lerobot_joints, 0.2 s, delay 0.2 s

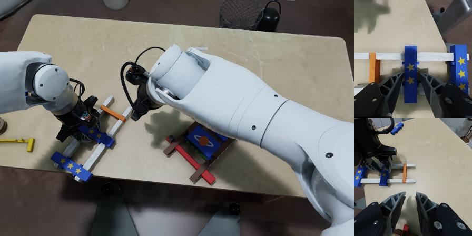R joints -4 -71 -14 -77 77 43 14, 484 88 123, 16 47 -87, 93 -36 -2, 21. L joints -13 -51 56 -81 -38 -5 -47, 408 231 28, -12 -21 -97, -94 35 4, 33. Camera 181 -62 745, 41 7 -91, 17 -99 0
{"right_j1.pos": -3.7, "right_j2.pos": -71.1, "right_j3.pos": -13.9, "right_j4.pos": -77.3, "right_j5.pos": 77.3, "right_j6.pos": 43.1, "right_j7.pos": 13.8, "right_grip.pos": 27, "left_j1.pos": -13.2, "left_j2.pos": -50.8, "left_j3.pos": 55.9, "left_j4.pos": -81.1, "left_j5.pos": -37.8, "left_j6.pos": -4.5, "left_j7.pos": -47.4, "left_grip.pos": 43}

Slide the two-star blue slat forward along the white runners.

{"right_j1.pos": -3.7, "right_j2.pos": -71.1, "right_j3.pos": -13.9, "right_j4.pos": -77.3, "right_j5.pos": 77.3, "right_j6.pos": 43.1, "right_j7.pos": 13.8, "right_grip.pos": 28, "left_j1.pos": -11.2, "left_j2.pos": -56.1, "left_j3.pos": 55.9, "left_j4.pos": -74.0, "left_j5.pos": -43.0, "left_j6.pos": -4.2, "left_j7.pos": -60.2, "left_grip.pos": 42}
